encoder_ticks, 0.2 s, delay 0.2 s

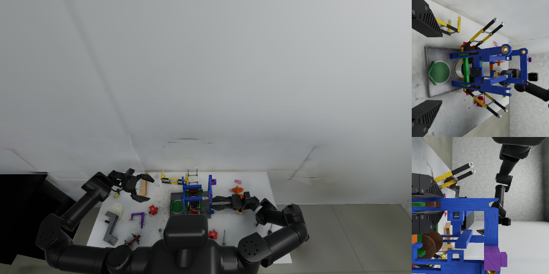R joints -73 -70 128 -96 -73 -56 56, 319 -129 165, -5 100 0, 100 5 0, 24. L joints 102 96 97 -105 53 4 -70, 383 224 216, -3 -82 -57, -100 4 0, 107. Camera -91 -56 1232, 67 -3 -74, -2 -100 2
1214,1254,3509,957,1221,1406,2681,24,3214,3145,3149,859,2651,2089,1257,107

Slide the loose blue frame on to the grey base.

1216,1270,3509,954,1236,1408,2659,0,3214,3145,3149,859,2651,2089,1257,106
